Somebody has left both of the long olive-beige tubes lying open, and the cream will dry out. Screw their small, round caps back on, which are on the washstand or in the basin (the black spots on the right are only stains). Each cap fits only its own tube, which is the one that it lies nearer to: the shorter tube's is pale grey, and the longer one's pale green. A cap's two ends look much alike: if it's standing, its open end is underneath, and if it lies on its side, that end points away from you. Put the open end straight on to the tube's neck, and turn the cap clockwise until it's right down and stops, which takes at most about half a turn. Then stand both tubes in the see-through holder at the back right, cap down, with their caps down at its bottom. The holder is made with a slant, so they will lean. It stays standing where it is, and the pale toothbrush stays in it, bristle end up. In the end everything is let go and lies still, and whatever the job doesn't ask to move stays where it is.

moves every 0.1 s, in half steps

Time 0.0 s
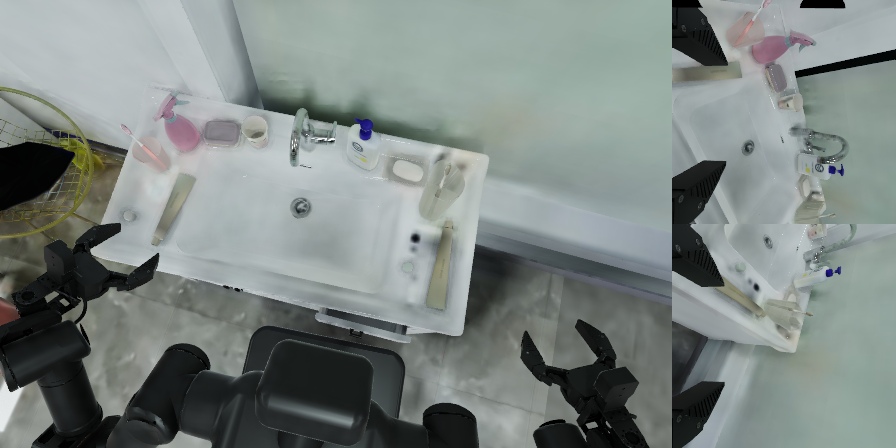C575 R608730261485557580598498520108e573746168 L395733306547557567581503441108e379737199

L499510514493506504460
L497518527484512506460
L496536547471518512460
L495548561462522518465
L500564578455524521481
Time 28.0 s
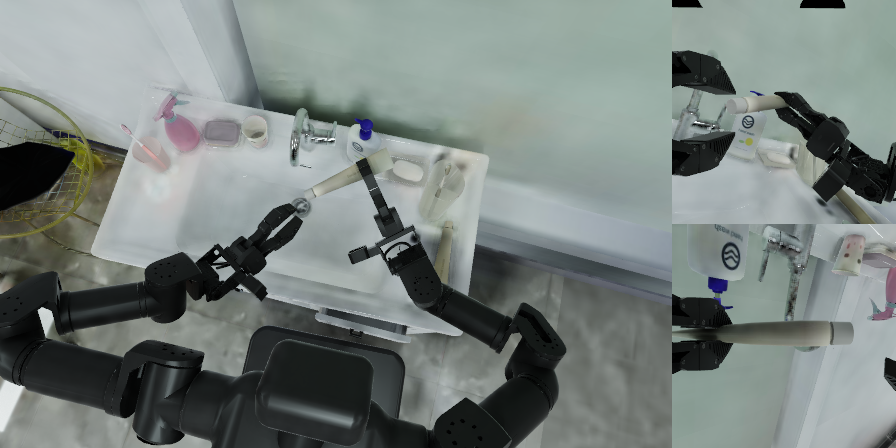C575 R516734353459472587488407465012e598725237 L478746322570510570523590464048e359698252

R631478545520520453490 L583526479430496463500
R632478543517522453490e537462475 L588530478428498467500
R632476543516522451490e533468474 L598536475428502473500
R635472543514524453490 L605538474429504477500
R636472545513526451490 L608540474434506489500e586624531
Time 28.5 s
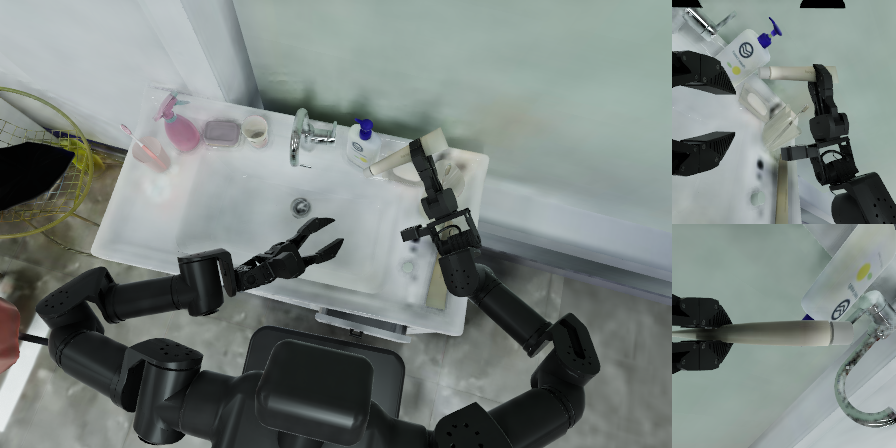C575 R549729364465477591444428460012e606715233 L503757314575538554539540417048e371723259

R633468545513526451490 L608542471441510496500e605616537
R632476543506524452490 L607538469451514506500
R634478542502522451490 L605544468459518515500
R632480525489514451490 L604542464468522521500
R628486509474508453490 L600548459474524525500
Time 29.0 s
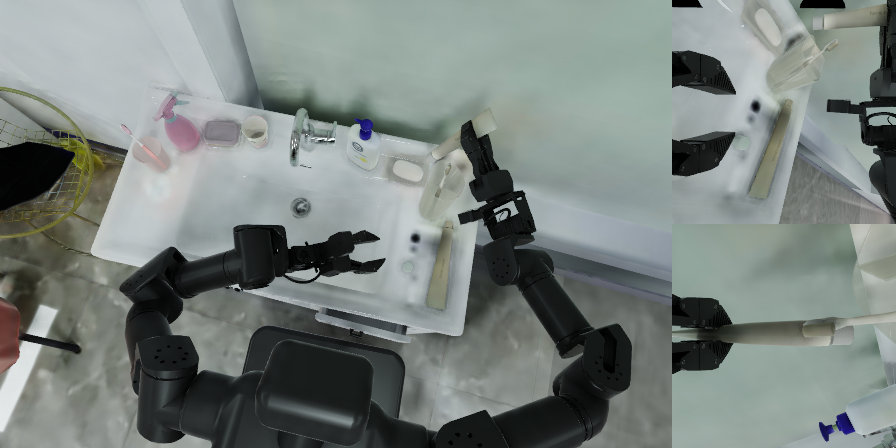C575 R580727372472494596413459472012e611704230 L529770303575562522524506403048e401742273

R599480497474502464490e525446465 L586540464483524526500e634502560
R567476494476498476490e514460477 L571536466489522526500e617486551
R526492493485498489490 L550526477493516522500
R512502495 L537520481496512517500
R499512496 L516512494499506508500
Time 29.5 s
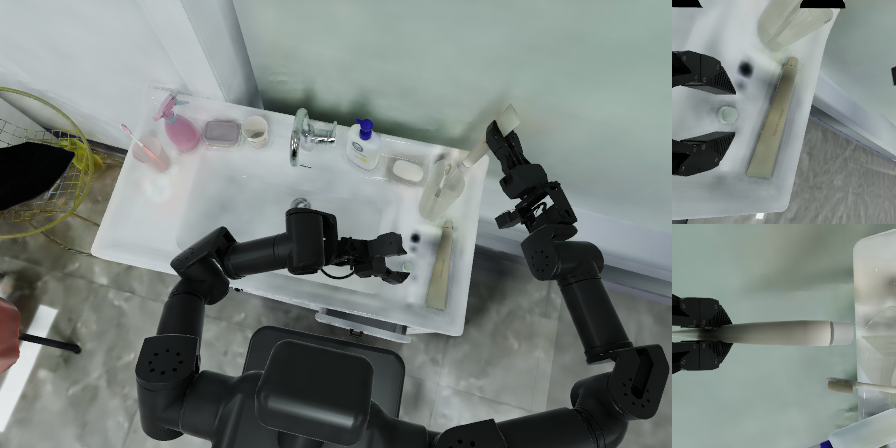C575 R591726371472512595408468477012e615697226 L544777296564576506508500400048e425740283

R499510496 L504504496
hold
hold
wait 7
R496518493500494503490 L500504500
R492536485500486506490 L503508500
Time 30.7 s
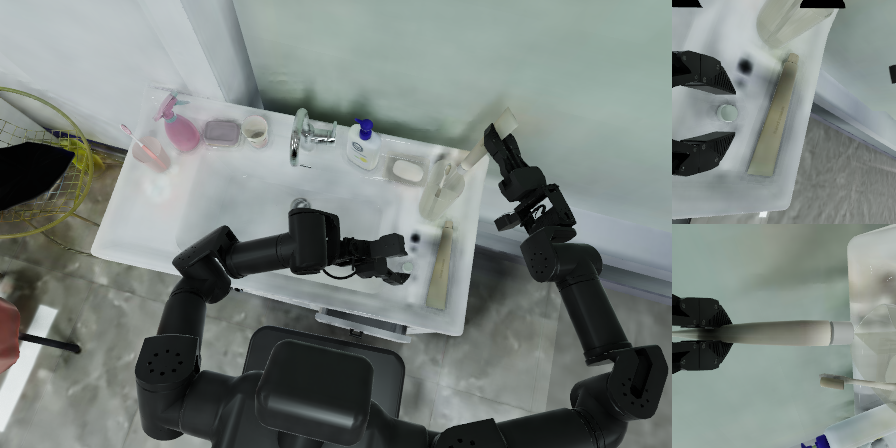C575 R590728369468511594409467473012e614697226 L544778296564577505507501400048e426739284

R494554487494480508490 L507510502
R488556492491478511490 L507510502
R489552497489480512490 L508510501e495486512
R490552498487482512490 L510510499e496484514
R493546501487486512490 L505514506500498500500
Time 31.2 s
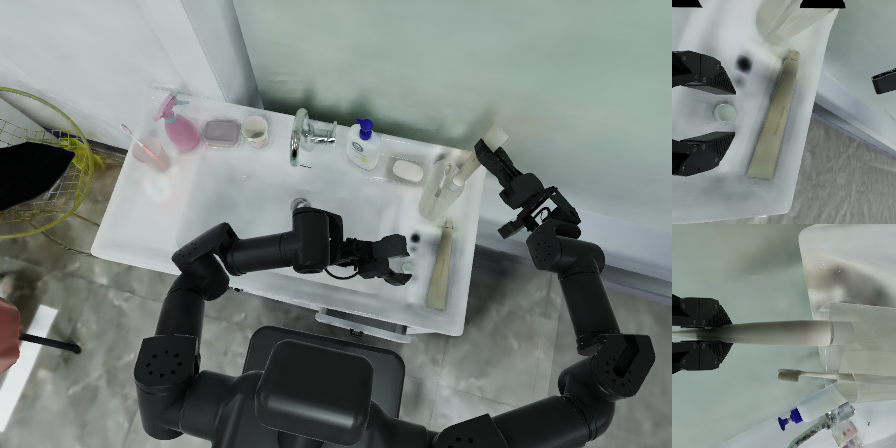C575 R587742366450515585419456461012e611701232 L546780296564577505507500400048e426737285

R491542502488488511490 L505514503
R491534505490490509490 L507512502
R494530505490490509490 L507514499
R494524505491492508490 L509512498e500492506
R497522505493496507490 L507510496e501492507
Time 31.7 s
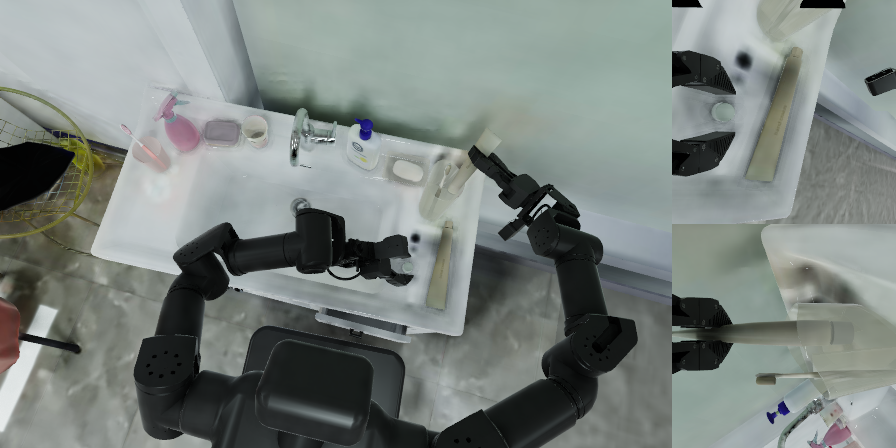C575 R585751366441519579427447458012e606704241 L547783296564577504508499400048e426737285

R496520504493496507490 L505510503
R494518502493496507490 L505510503
R494516505493496507490 L506508500
R496514504494496505490 L507506499
R497512505496498504490 L509506498
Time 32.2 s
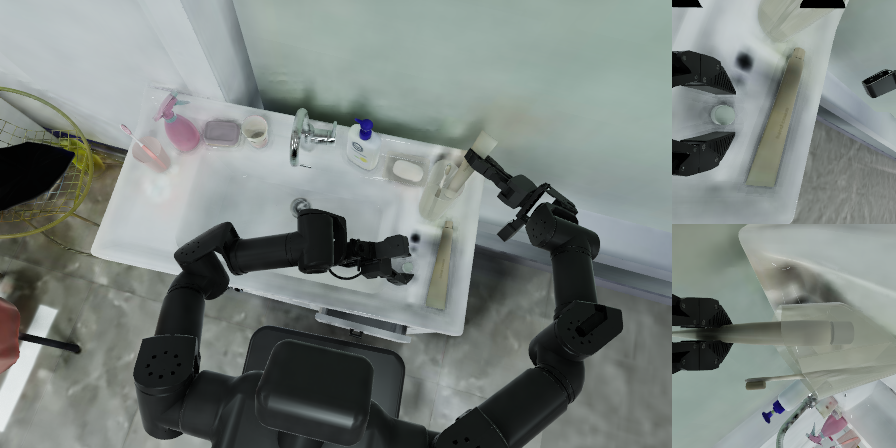C575 R585755367438520576431440459012e601706247 L548786297564577505508500400048e426737286

R496512504494498502490 L507508499
R494510502494498502490 L506506498
R497508503496498504490 L506506498
R497504503 L506504498
R497502503 L504502496
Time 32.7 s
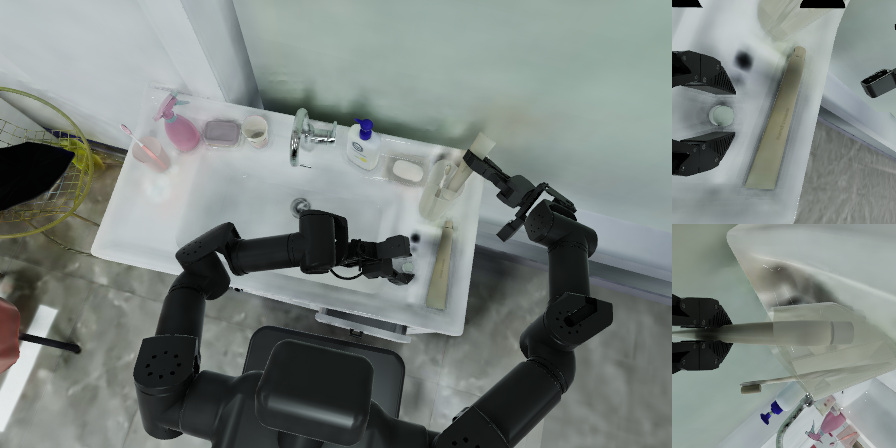C575 R584758367436521574433437460012e598707251 L549787297564577505508500400048e427737286

L503500497
L503500497
L504500496
L504500496
hold
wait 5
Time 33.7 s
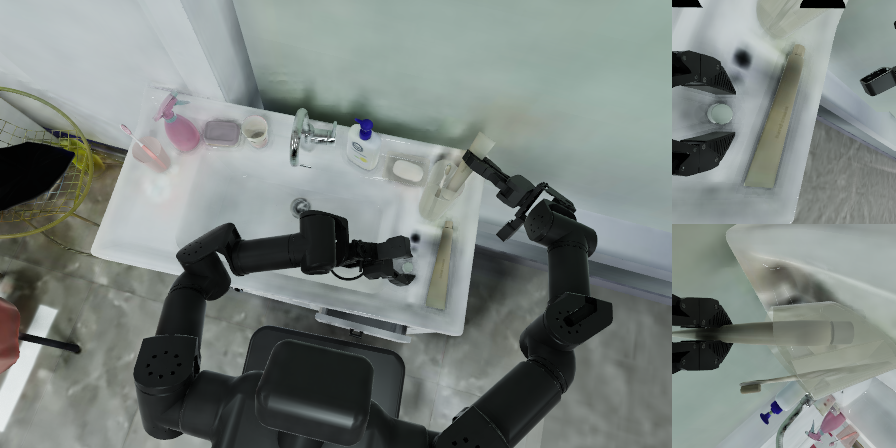C575 R584758367436521574433437460012e598707251 L549787296564577505508500400048e427737285

R500500500500500500540 L500500500500500500460
R501500501500500500540 L499500501500500500460
R501500501500500500538 L499500501500500500462
R500500500500500500520 L500500500500500500476
R499500499500500500508 L500500500500500500475
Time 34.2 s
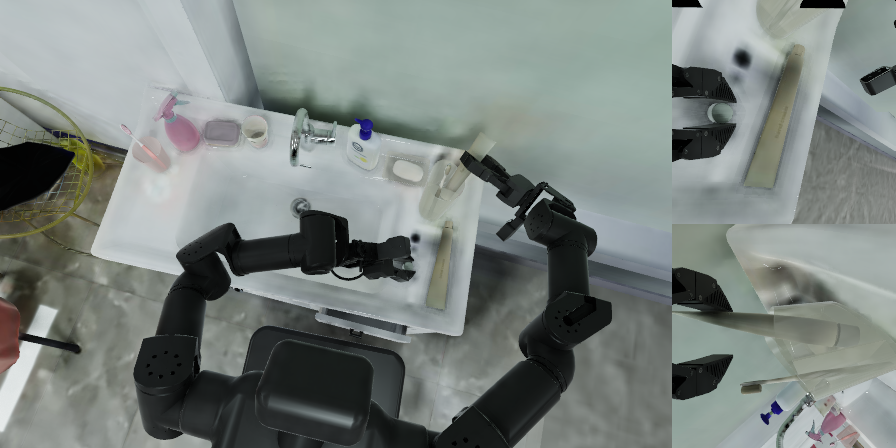C575 R584758367436521574433437460053e598707251 L549787296564577505508500400026e427737285

L499500501500500500475
hold
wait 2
L494488500
L489478499
R501498499 L486466502504500499490
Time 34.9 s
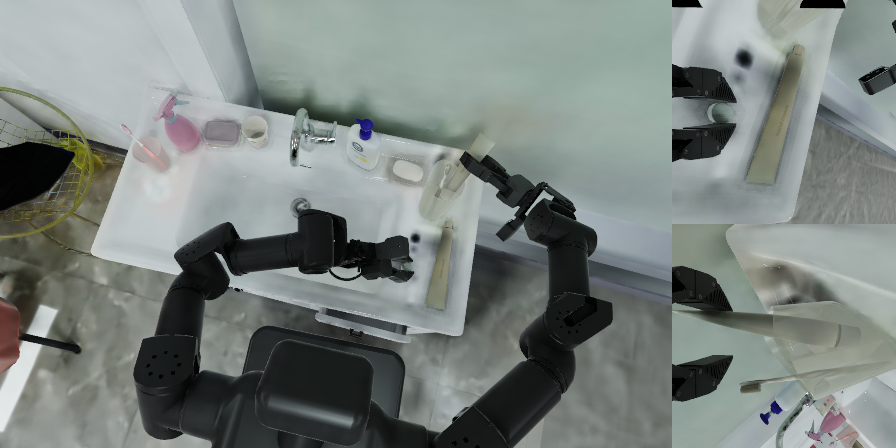C575 R584758367436521574433437460054e599706250 L548785296564577505508500400026e426737285

R504496496 L484462503509500498490
R520486480 L494466505525500492490
R530476465 L501474507538500485490
R540470454501508510500 L502476496545498481490
R536468450500514521500 L500474494548496479490
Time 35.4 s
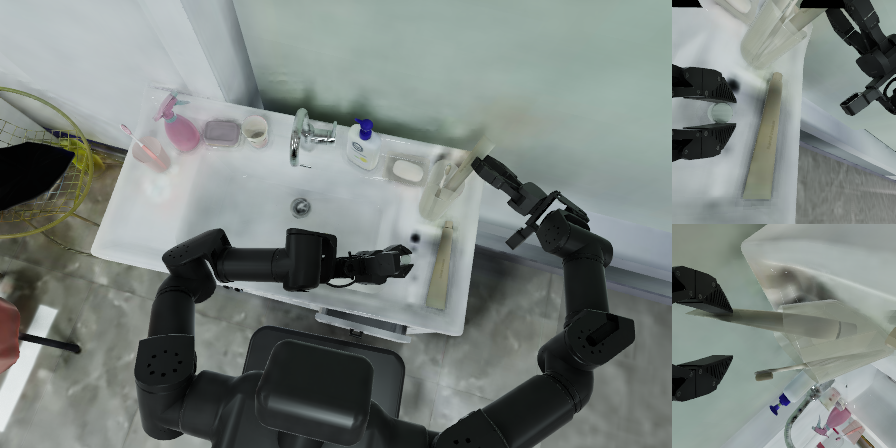C575 R590753360438518576435434463054e606704240 L547776300572563529513529405026e418739283

R518490442492528545500 L499466490546496473490
R501506441485538564500 L492462491544494469490
R484526431479538572500 L484458491539492465490e442524453
R481530431477536574500 L481454488533490462490e448524450
R478534434476536575500 L477454489522490462490
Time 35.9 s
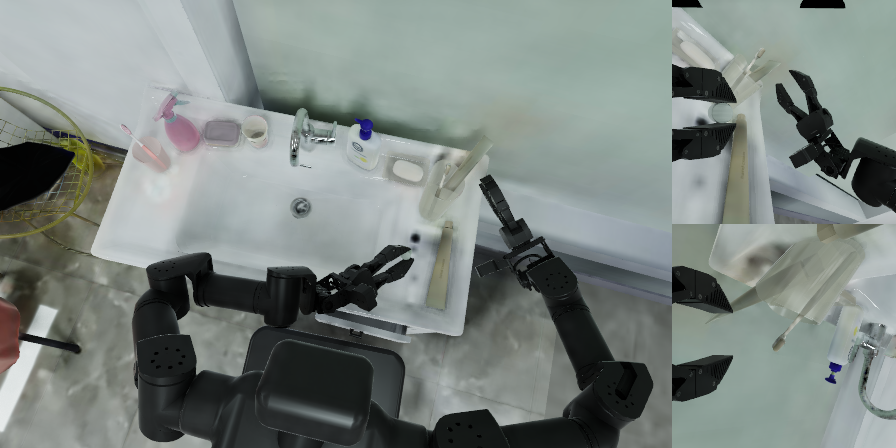C575 R591753346463500593477403491054e615706217 L544763301582521553535555424026e404743274

R477538438473536575500 L474456491516494461490
R472538439473536575500 L469456504511494461490
R469536442473536572500 L466460504504494462490
R466536444472538571500e502498463 L464454508498494462490
R465532446472540571500e502498472 L464450511492496461490e484516464
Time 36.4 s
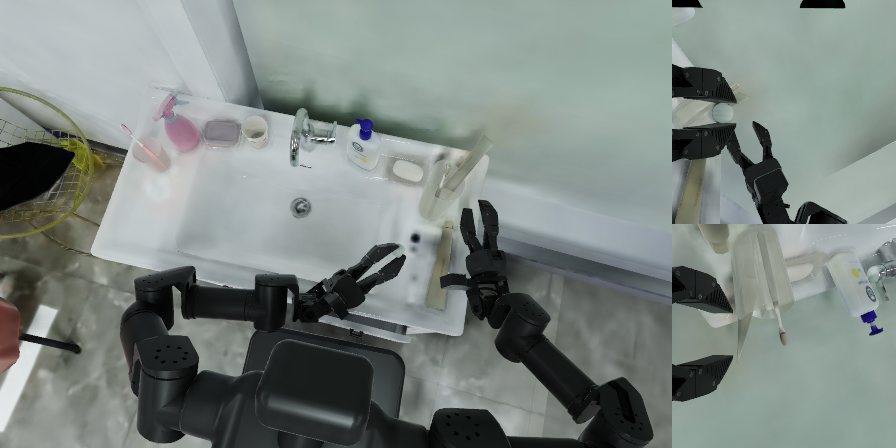C575 R587762332498510599544411510054e616704206 L537748300581488558557542429026e397745266

R464530444469540568500 L462444518486498457490e490518461
R462528445467538562500 L459442520479498455490
R463518450468536555500 L460442525473498454490
R463516450469534549500 L464438526469498453490
R467514451469534543500 L469440528464500454490
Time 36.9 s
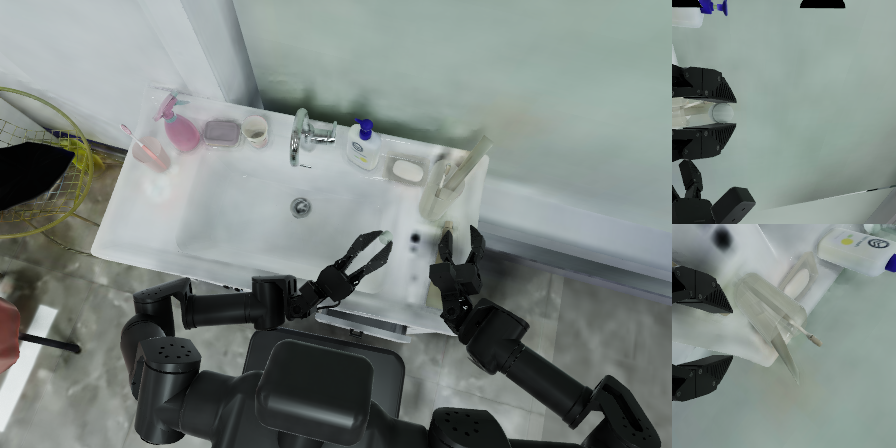C575 R580771317519545587586450507054e617702204 L527732306571470564566498425026e397749259

R469510453469532541500 L471442528463502455490
R466512453467530538500 L477442528463502458490e520526469
R467512451465528536500 L481442527463502458490e523526466
R469510450464528535500 L480448526464502462490
R475510448461530532500 L484454525469504468490
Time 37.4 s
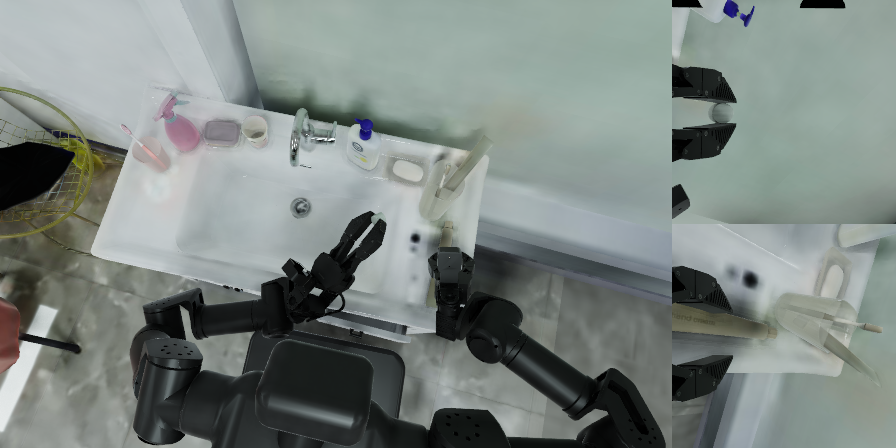C575 R573777301520579558598481491054e617702207 L521719313562470573555451433026e401754254

R476508455464526529500e496516514 L489458521476504473490
R482506462469522525500e497516511 L492464515479502476490
R486508469476516518500 L494474511483502483490e516512485
R490506477482512513500 L494480508487502488490e512510487
R494500490491506505500 L497490505493500493490
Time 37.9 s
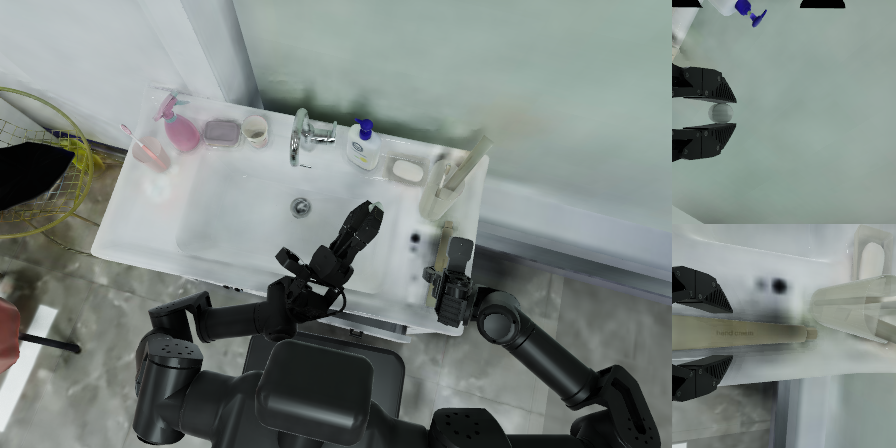C575 R569779292513593535597495478054e616704210 L520713317559472576545433441026e405756252

R497496503 L499494501
R496498504
hold
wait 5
R501514504500500503500
R502530509
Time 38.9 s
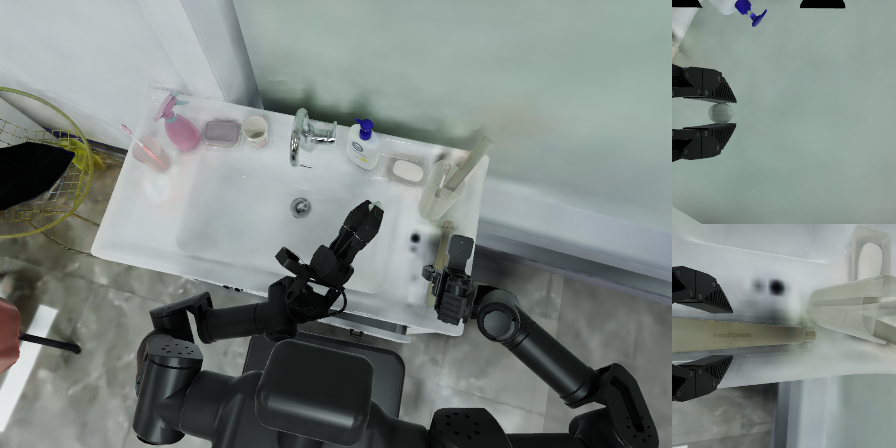C575 R569780294512593535597496478054e616705210 L519712317558472576544432441026e405756252

R505540506499498501500
R501544501
R503538500
R500534500
R500522497
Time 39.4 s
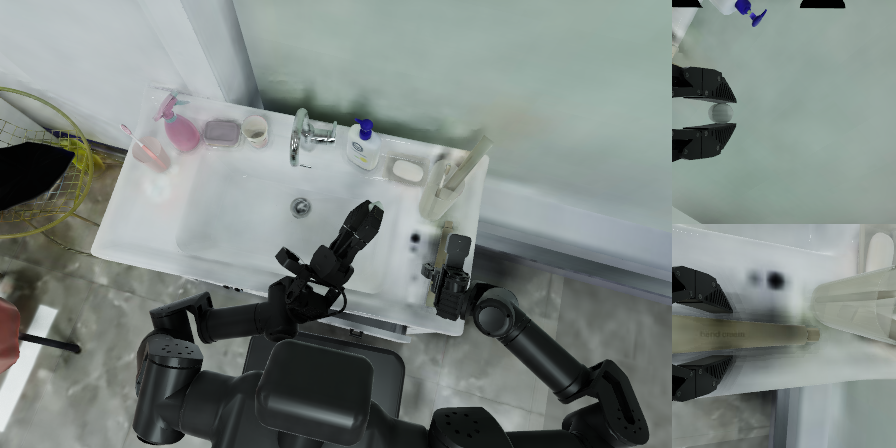C575 R570788296511593535598496479054e615708211 L519712317558472576544432441026e405756252

R499512496
R499508493
R499508493
R502506493
R502506493
R500506494
R500506494
R500506494
R500506494
R500506494
R500506494
R500506494
R500506494500500500460
R500506494500500500460
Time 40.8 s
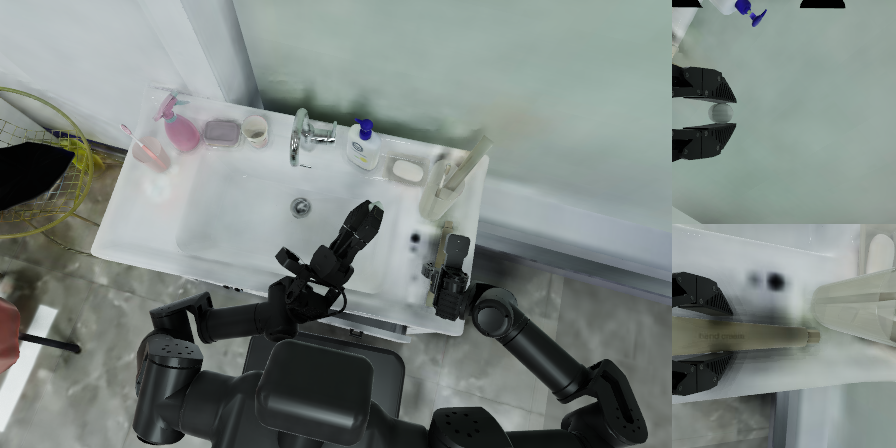C575 R569788296511593536598497479042e615708211 L519712317558472576544432441026e405756252

R502504493497500500460
R502502496499500501464
R502502496500500500465
R503502497499500499465
R501480492
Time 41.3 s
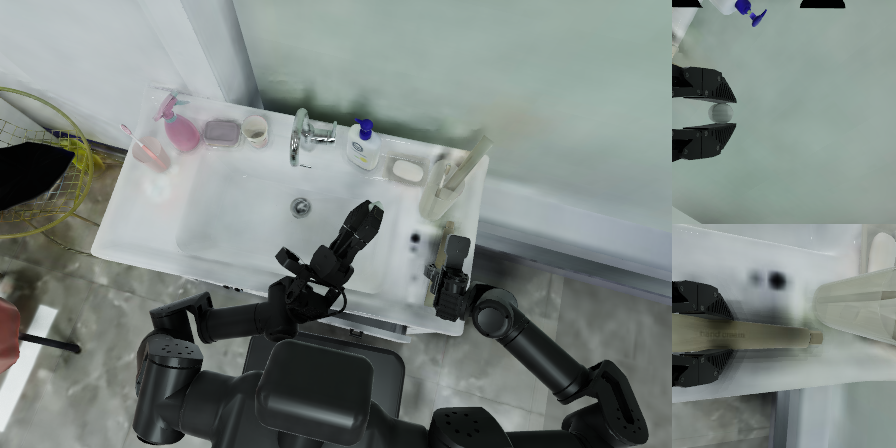C575 R570788295511593535598496479036e615707211 L519712317558472576544432441026e405756252

R498458486
R497436505518490490490
R498420528537482478490
R492418548550476475490
R489420563557472471490
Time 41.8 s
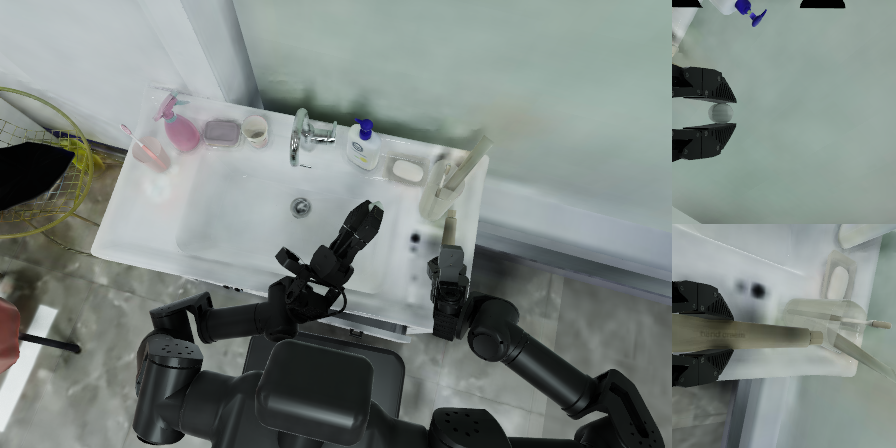C575 R570772301519578559598484490036e617702207 L519712317558472576544432441026e405756252

R489430566555472472490
R485440564554474476490
R489442563552474475490
R490448557550474475490
R491444556551474473490
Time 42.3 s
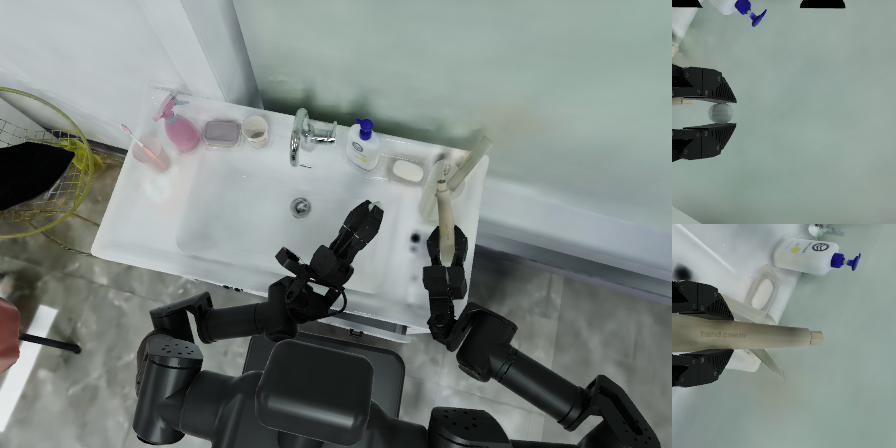C575 R567755318515534593592461500036e616704204 L519712317558472576544432441026e405756252

R488442556551472470490
R487438554554468465490
R487432552558466460490e489536497
R487430546557462452490e487538503
R490424543558462448490
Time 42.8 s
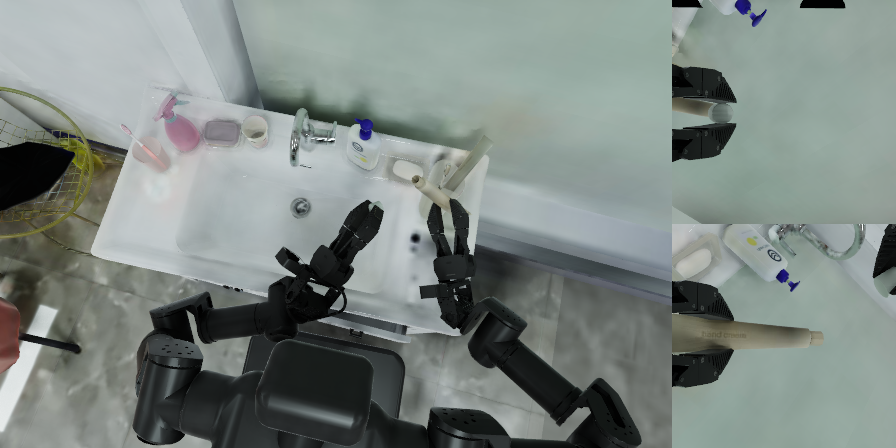C575 R563740329488488599574433501036e614711203 L519712317558472576544432441026e405756252

R494422538558462445490
R491420535559462443490
R494430527550468448490
R496442522541472453490
R485458508527482470490
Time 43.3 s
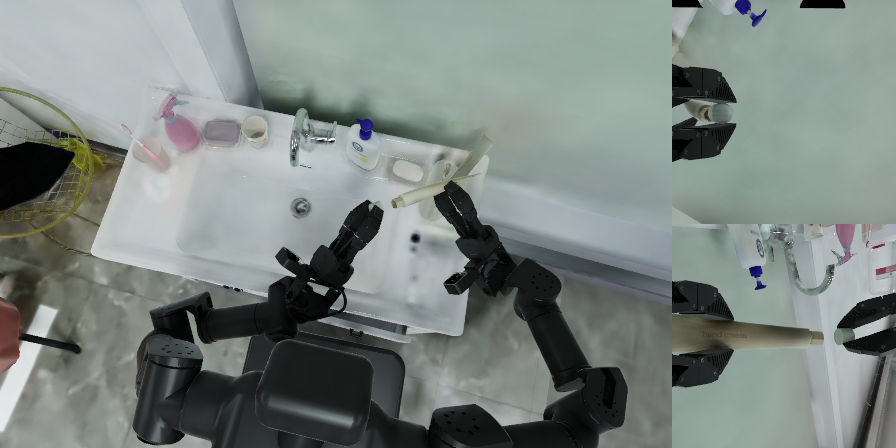C575 R559727334444465575535408483036e611717215 L519712317558472576544432441026e405756252

R484464503515494487490
R480480496506496495490
R490486498
R497488500
R497488500
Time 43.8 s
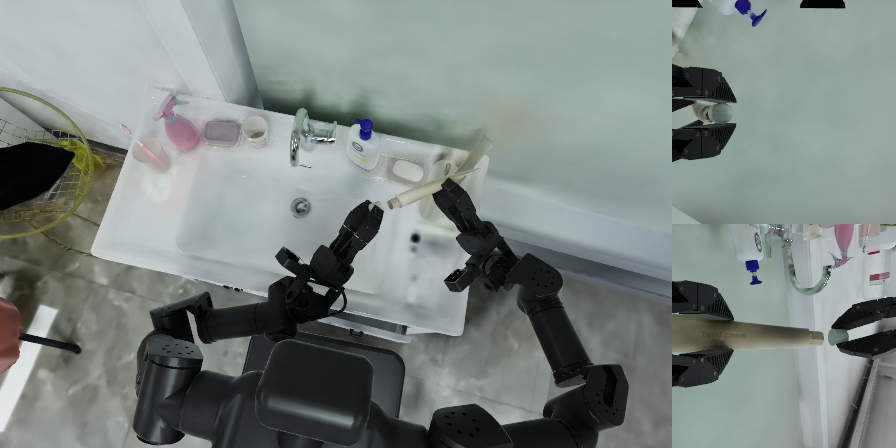C575 R556724334441464572532407481036e611716216 L519712317558472576544432441026e405756252

R497488500
R500488500
R500490500
R500494500
hold
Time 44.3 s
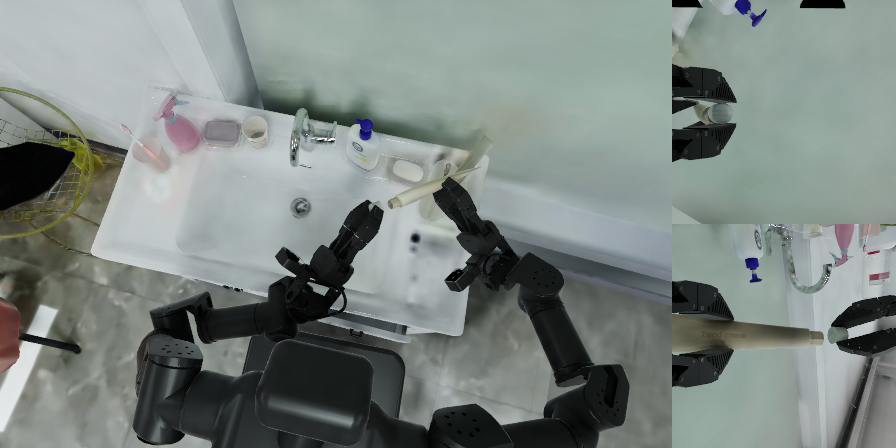C575 R556723334441464572532407480036e611716216 L519712317558472576544432441026e405757252

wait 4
L508498501500498503490
L517496501
L520496501500498503490
L520500504
L517504504
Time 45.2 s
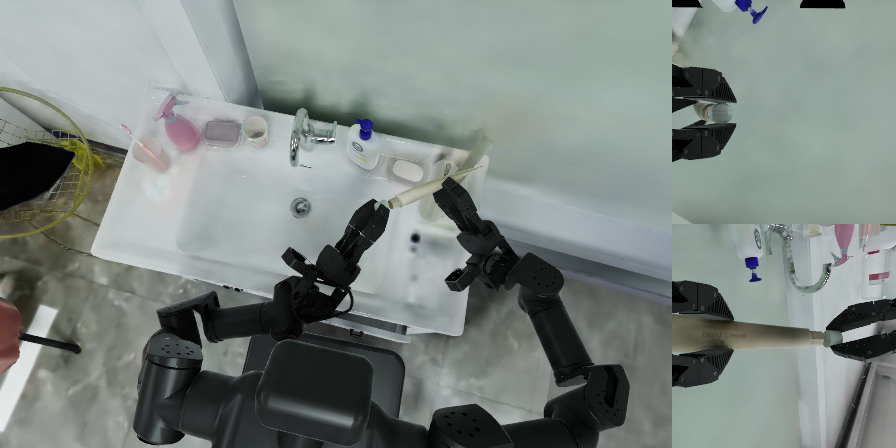C575 R556723334441464572532407480036e611716216 L523711317557473577546432442026e409757252

L515506505
L514506504
L514502504
L515504505
L515504505
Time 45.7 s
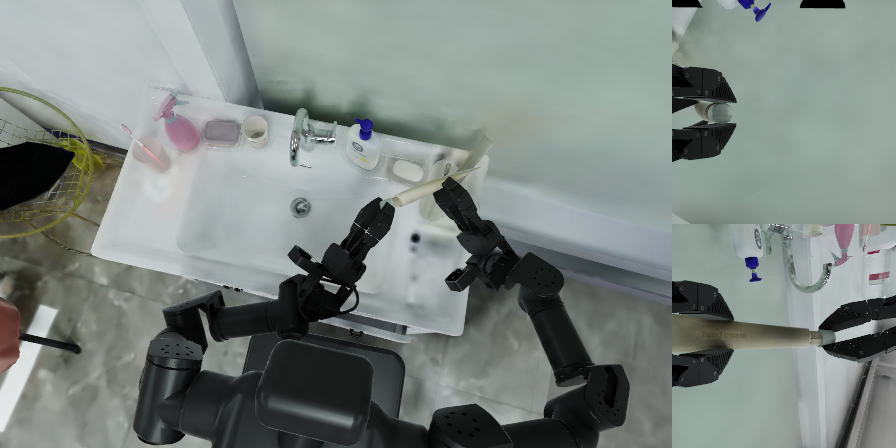C575 R556723334441464572532407480036e611716216 L526712318557473578546433443026e412758253

L517506507
L518506508
L517506507
L512504505
L510504502
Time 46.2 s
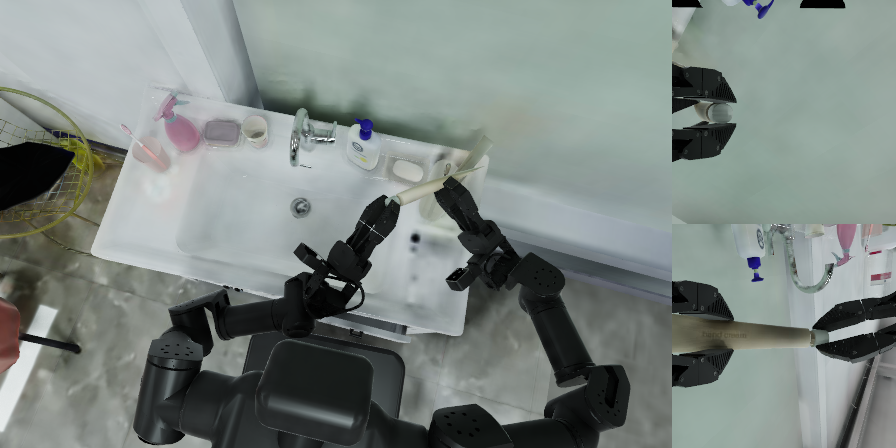C575 R557723335441464572531407479036e611716216 L528713320557473578546432443026e415759253

R496500498 L506504500e505504493
R496500498 L506504500
R493502498 L506506500
R495502497 L506506498
R496502498 L504504499
R496502498 L504504499
R496502498 L504504499
R496502498 L504504499
R496502498 L504504499
R494502500 L504504499
R494502500 L504504499
R496500498 L504504499
R496500498 L506504498515504511490
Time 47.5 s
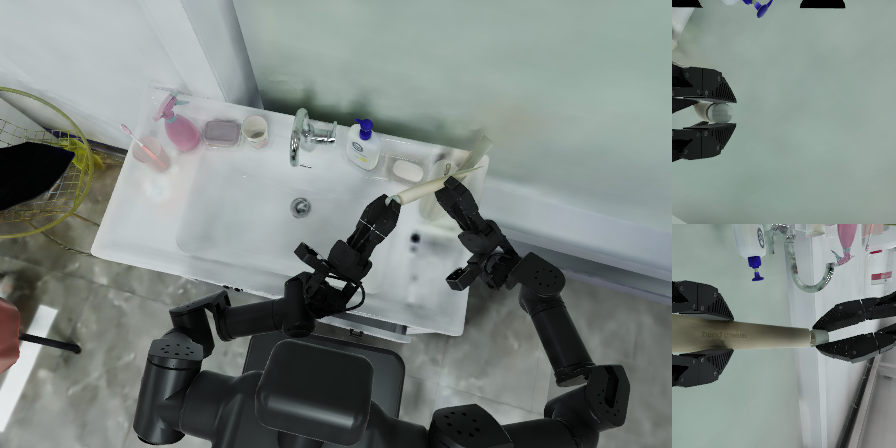C575 R557723335441464572532407479036e611716216 L529713320557472577547434441026e414758254

R496500498 L506502498532508517490
R495502497 L506504498554516527490
R496502498 L506504498572520535490
R496502498 L503504503577520539490
L504504504576520540490e468462545
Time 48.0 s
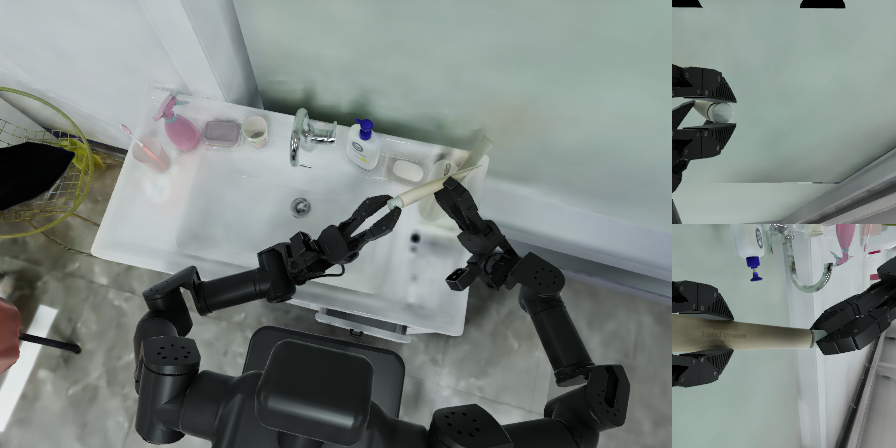C575 R557723334441464572532407479036e611716216 L530713318578455544545490411026e404749265

L503502503576520537490e482464543
L501504504576520537490
L501502504563516532490
L500502506549512526490
L500502503537508518490e510484523
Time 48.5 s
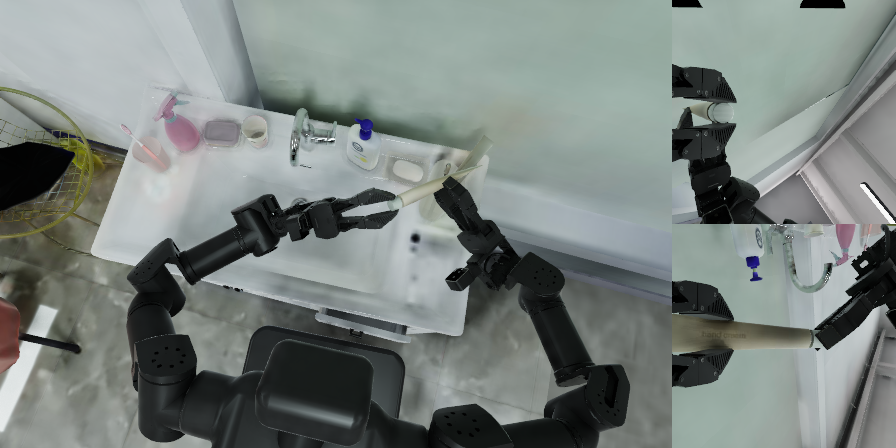C575 R557723334441464572532407479036e611716216 L530714317593465507525550417026e401740276

L501502504530506513490e510490518
L501500504514504506490
hold
hold
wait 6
L500502500505500503508
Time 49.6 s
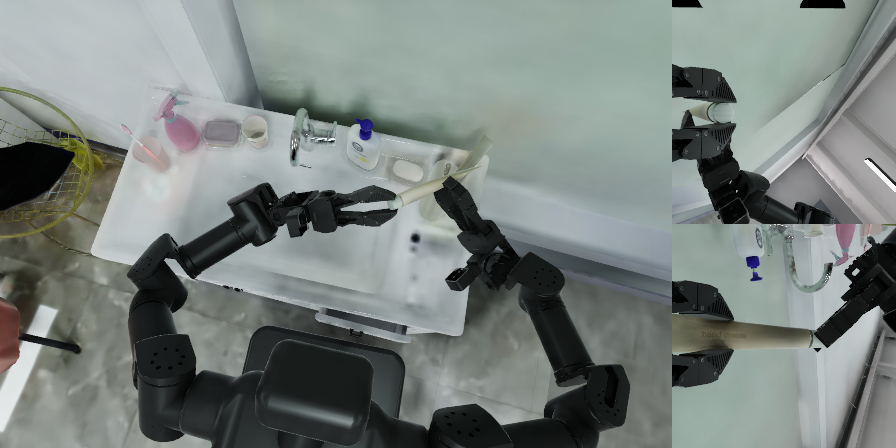C575 R557723334441464572532407479036e611716216 L530714317595468501521559422026e402738278

L499502499510502505500
L496502498518506508500
L496502498525506513500
L497500500536508516500
L499502499545512521508
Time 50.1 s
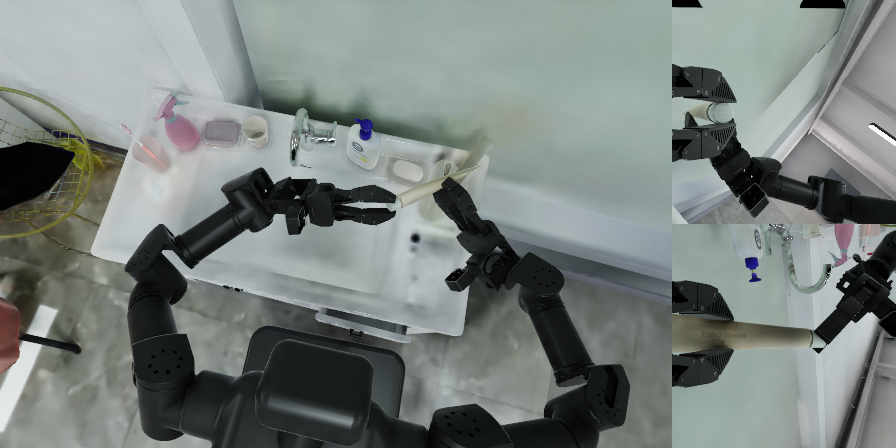C575 R556723334440464572532407480036e611716216 L530715317597480490509577437027e404733283

L499500501554516524500
L500500503559516528500
L500498503561516529500e534452542
L499498501561518529500e537450539
L499494501561518526500
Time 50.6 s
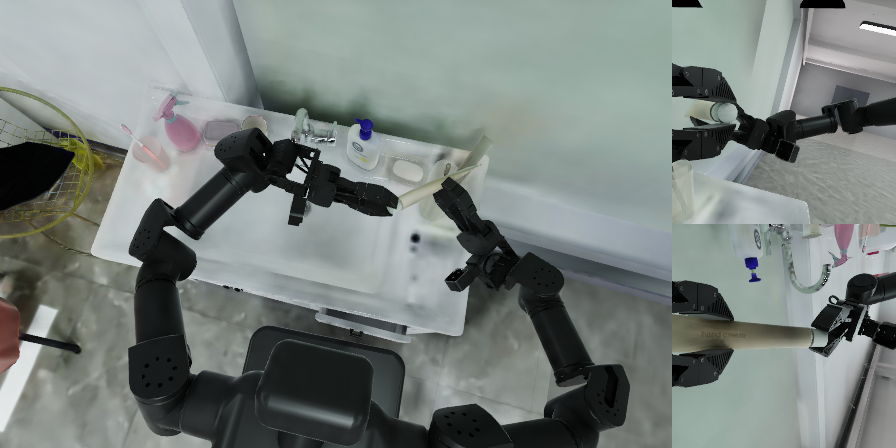C575 R556723334440464572532407480036e611716216 L529717317595517473479597485027e411721293

L497494503564518526500
L497496500557516525500
L499496499550514523500
L499498499539512516500
L499498499532510515500
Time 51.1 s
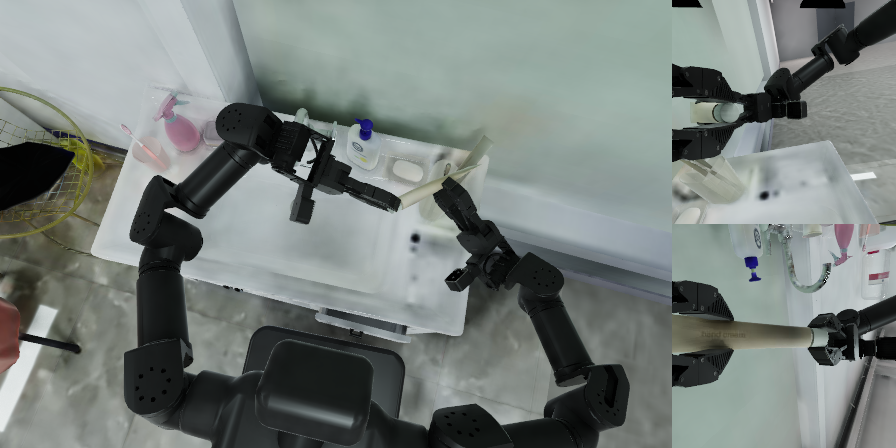C575 R556723334440464572532407480036e611716216 L529717318585546476461587530027e417708300

L497500497515506508500
L497500497505504503500e508502501
L497502497e504508499
hold
hold
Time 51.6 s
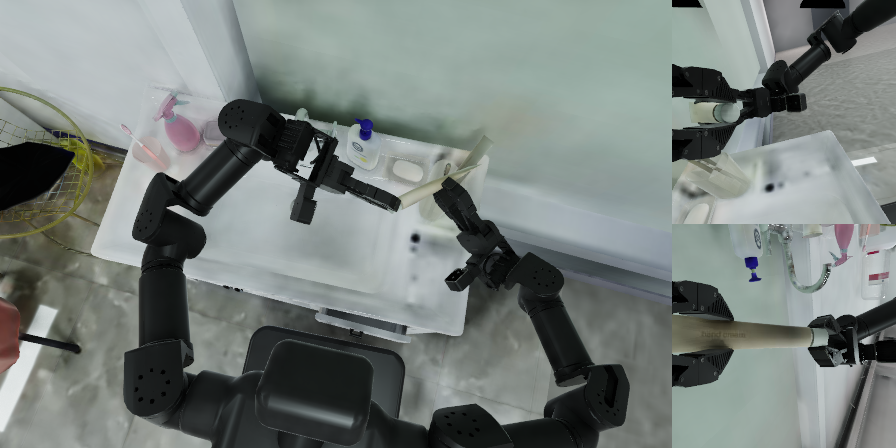C575 R556723334440464572532407480036e611716216 L529717318584550477459584535027e419706300

hold
hold
hold
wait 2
L495498497500500500522
L489496494500500500522
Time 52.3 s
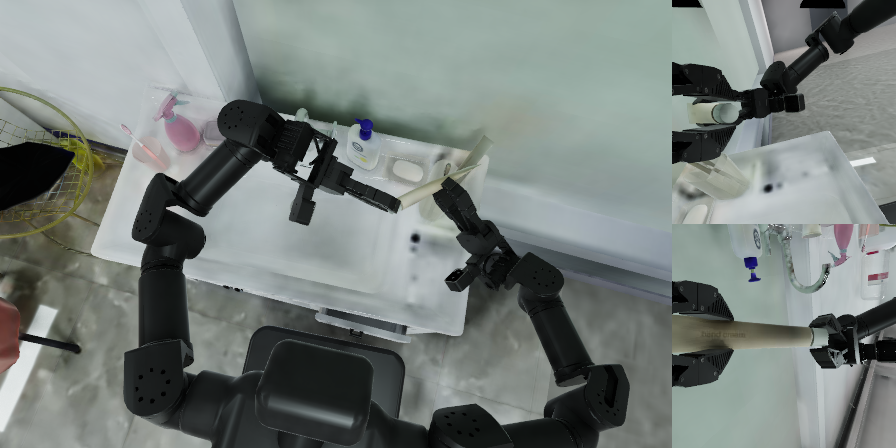C575 R556723334440464572532407480036e611716217 L528717317584550476460585535036e418706300

L471492488500498500517
L457488482500498500507
R500500506502502493490 L450484480503502500500
R499502511504502486490 L452482482504504502500
R499502523509502465490 L467490487501500501500
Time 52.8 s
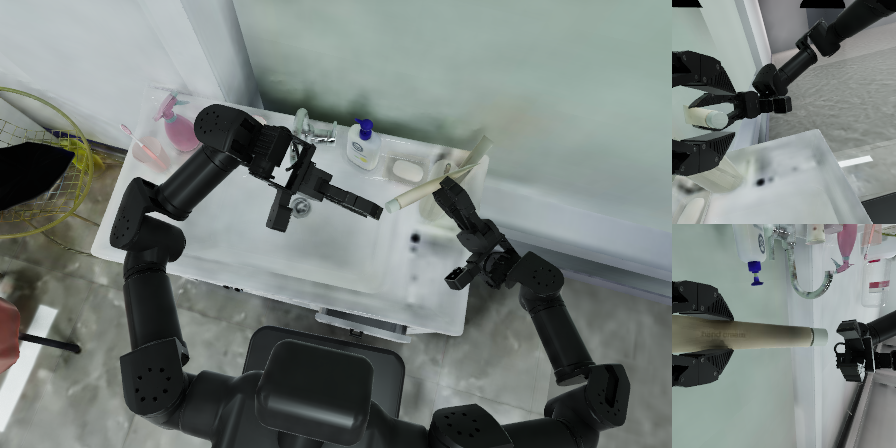C575 R555725336438468572524405478036e611715217 L518714313583550476460584536048e409706298

R501502537511504450490 L484496491499496499500
R507496550517506434490 L495500494
R506496558520506423490
R512494567522506419490
R513492569522506419490
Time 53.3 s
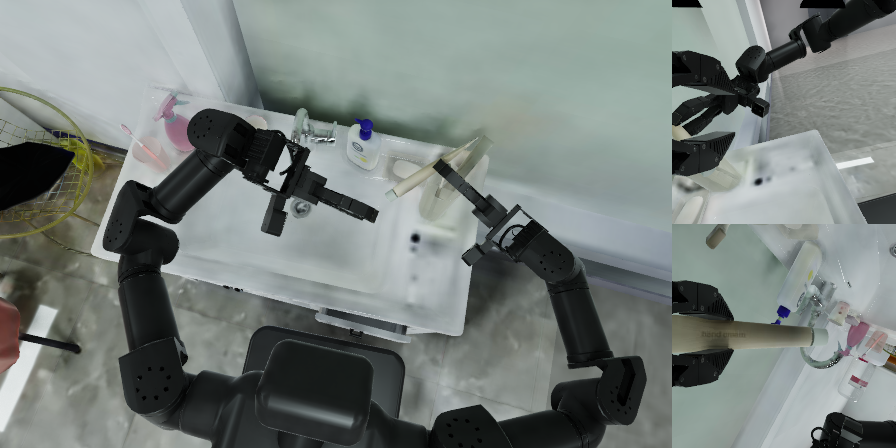C575 R557728349432503573460415466036e612708224 L516714311584549476460585535048e405707297

R513492572520506418490
R510494571519504416490e487482549
R511492570516504419490e483480556
R516484572515506420490
R521478559509504428490
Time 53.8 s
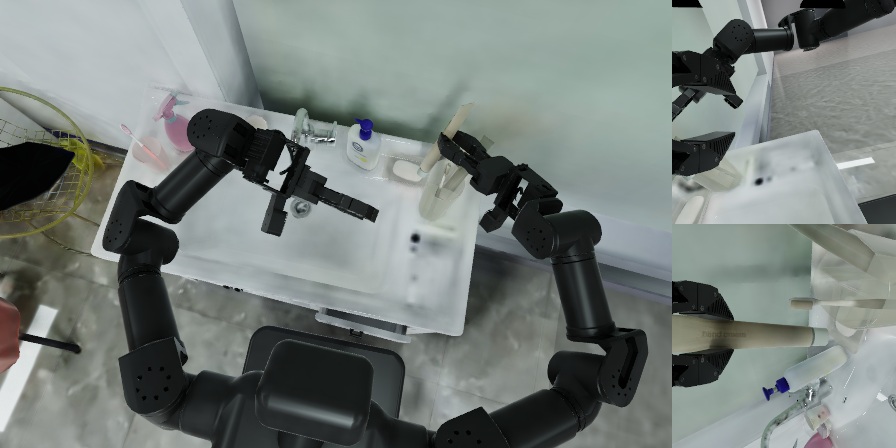C575 R564730367453539579412470462036e609702235 L516713312584549477460585535048e405707297

R520480547501504438490
R516496524499504463490
R503512503501500486490
R502522496
R503512497
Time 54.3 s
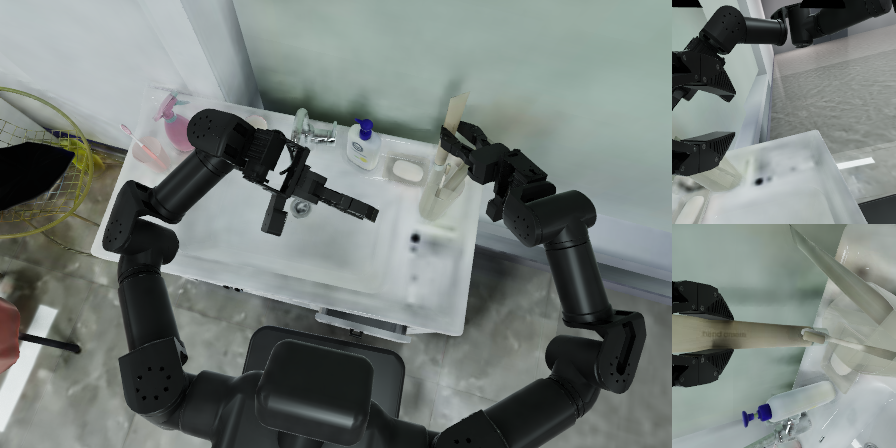C575 R566731371464549580407491464036e607698241 L516713312584549477460585535048e405707297

R501502499
hold
hold
R503502500
R501502499
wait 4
R505518490494508500490
R510534481492516499490
R504548475490518501490
